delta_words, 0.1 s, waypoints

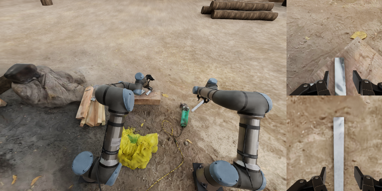R 672 1022 806, 3 100 -1, 62 -3 -79, 58. L 79 913 894, 34 87 36, 72 0 -69, 49. Camera 1096, 1 75 66, 100 -2 0

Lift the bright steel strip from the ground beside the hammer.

R right 18 down 20 away 13 tipnear 1 tipright 1 close 1 L up 1 tipaway 0
